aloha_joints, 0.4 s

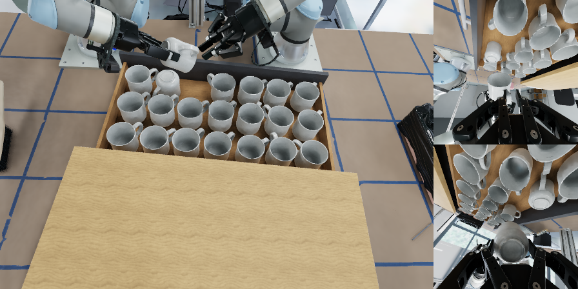R joints 84 -107 128 -82 -41 31, 283 -61 246, -23 78 -58, -82 -47 -32, 76. L joints -90 -58 -146 -43 38 -123, 293 30 265, 23 -79 -57, 94 33 -8, 26. Camera 878 14 795, -49 7 -87, 2 100 7
[-1.564, -1.021, -2.549, -0.758, 0.655, -2.146, 0.30, 1.473, -1.870, 2.226, -1.437, -0.711, 0.540, 0.87]

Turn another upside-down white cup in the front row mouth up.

[-1.512, -1.047, -2.605, -0.662, 0.527, -2.300, 0.30, 1.355, -1.739, 2.207, -1.068, -0.584, -0.150, 0.41]
